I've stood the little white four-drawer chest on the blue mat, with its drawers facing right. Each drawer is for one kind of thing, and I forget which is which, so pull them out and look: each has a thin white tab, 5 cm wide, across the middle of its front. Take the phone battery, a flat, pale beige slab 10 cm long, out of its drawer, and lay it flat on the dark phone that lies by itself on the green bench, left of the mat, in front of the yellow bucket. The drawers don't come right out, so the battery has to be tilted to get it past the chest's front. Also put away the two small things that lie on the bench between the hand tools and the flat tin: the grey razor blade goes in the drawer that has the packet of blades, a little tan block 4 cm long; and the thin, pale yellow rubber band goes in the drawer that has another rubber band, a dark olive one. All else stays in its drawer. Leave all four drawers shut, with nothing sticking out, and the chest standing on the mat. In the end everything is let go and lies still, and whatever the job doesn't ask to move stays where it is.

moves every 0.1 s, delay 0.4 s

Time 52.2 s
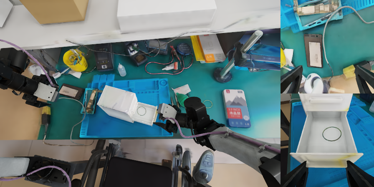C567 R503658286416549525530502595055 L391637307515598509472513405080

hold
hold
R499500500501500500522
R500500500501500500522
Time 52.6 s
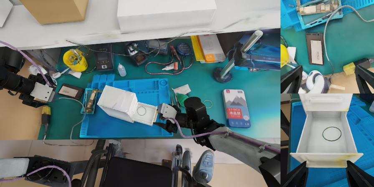C567 R503658286416549525530502595055 L390635307515598512471516405080

R500499501502500500515
R500498503503500500500
R499497502504499500500
R499497503504499500500
R511490499503500498500
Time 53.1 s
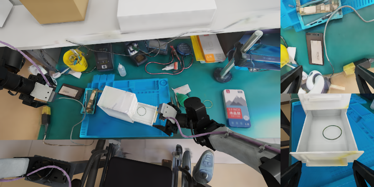C567 R503659285417550524531505595076 L390635307515598511471516405080

R522482495502500497500
R531476491499500491500
R535476491496501485500
R538486490491500479500
R542494494488501474500
R548506500487502474486
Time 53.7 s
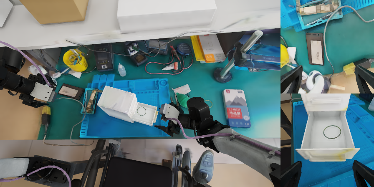C567 R507655285418550526531502595076 L390635307515598511471516405080

R552514501486502474486
R552518500487501476492
R550518503487500478488
R549521505487499479488
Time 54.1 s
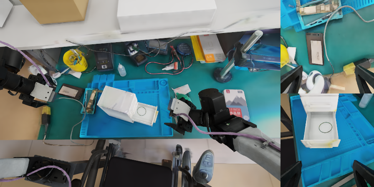C567 R517645285427563526533499594073 L390635307515598511471516405080

R549522505487499479494
R536519500489498484500
R536517500490498484488
R538516503489499484488
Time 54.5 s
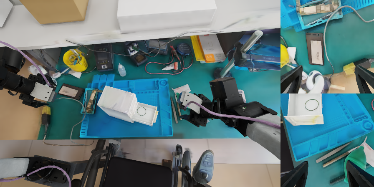C567 R532646290443578524537499593054 L390635307515598511471516405080

R542515507489499483493
R537514505491500486500
R532513501491499487488
R527513497490499488488
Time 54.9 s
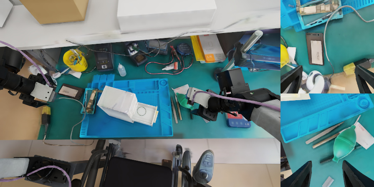C567 R544649293456588519537499593042 L390635307515598511471516405080

R525512500491499489494
R523512500492499491500
R520511498492499492500
R516510497492499493500
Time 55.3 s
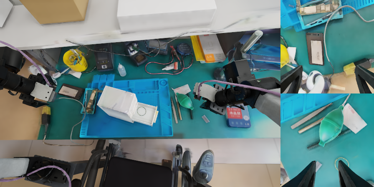C567 R554650298467593516539497592030 L390635307515598512471516405080

R514510497493499494500
R513510497493500495500
R513510498493500495500
R513509499493500495500
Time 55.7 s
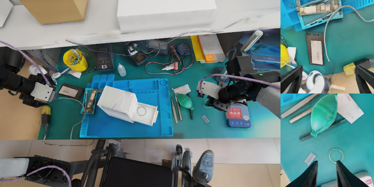C567 R560651300475596514539497592027 L390635307515598512471516405080

R510509498494499496500
R508509496494499497500
R505509494494499498500
R504508495494499498500
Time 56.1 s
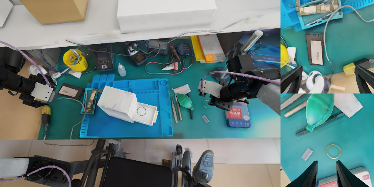C567 R563652300479597512539497592027 L390635307515598511471515405080

R504508495494499499500
R504508495494499499500
R503508495495500499500
R502505496497500499500
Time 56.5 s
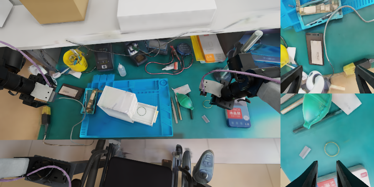C567 R564652301480597512539496592027 L390635307515598511471515405080

R500501498
hold
hold
hold
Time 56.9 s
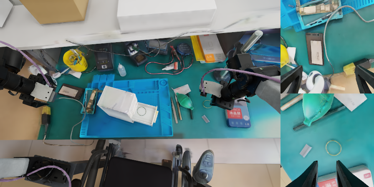C567 R565654300481598508538500592027 L390635307515598511471515405080

hold
R500514500
R501528499
R501539498
R501543496
R501535500
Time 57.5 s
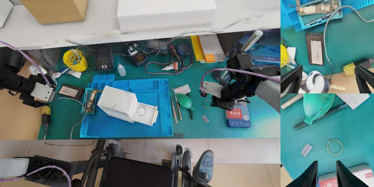C567 R566654299482598507538501592027 L390635307515598511471515405080

R501527502
R501522503
R501521501
R502520499
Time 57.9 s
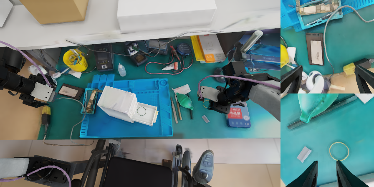C567 R566664298482598505538502592027 L390635307515598511471515405080

R502515498
R502513498
R501513497
R501516496
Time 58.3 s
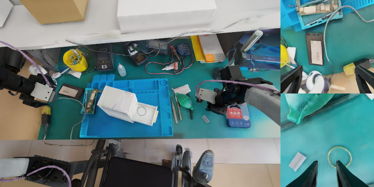C567 R566669299482598507538500592027 L390635307515598511471515405080

R501518494
R501515495
R501511496
R501509496
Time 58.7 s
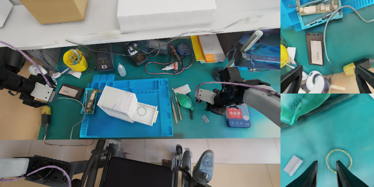C567 R566671299482598508538499593027 L390635307515598511471515405080

R501509496
R501509496
R501509496
R501509496
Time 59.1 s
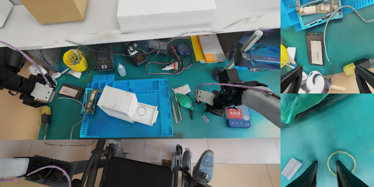C567 R566673299482598508538500593027 L390635307515598511471515405080

R501509496
R501509495
R501509494
R501509495
R501509494
R501509494
R501509494
R501509495
R501509495
R501509495
R501509494498500500473
R501509494498500500473
R502508496498500500491
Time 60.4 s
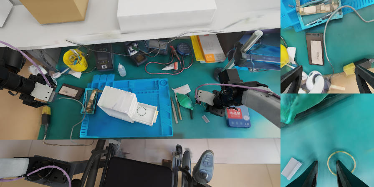C567 R566673299482598508538500593027 L390635307515598511471515405080

R503506497
R503506497
R503506497
R503497497
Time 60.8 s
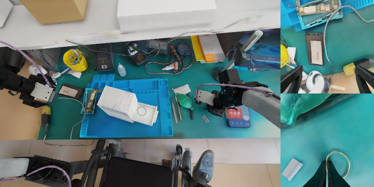C567 R565673299481598508538500593002 L390635307515598511471515405080

R503489497
R501477497500500501499
R499465498500500504499
R494448500503499510499
R488432506507498516499
R482420508510497521499
R478418508511496524499
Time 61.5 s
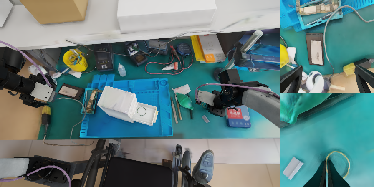C567 R566673298481598507538501593002 L390635307515598511471515405080

R481438503508496519499
R484459498504497513499
R488475496502497508499
R490479497502498506499
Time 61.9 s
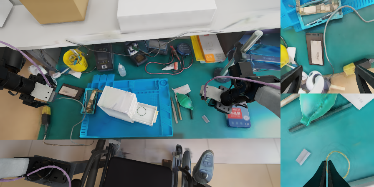C567 R565659300470595511537501593002 L390635307515598511471515405080

R492479500503498505499
R493480501503499504499
R494481502503499503499
R496484502503500502499
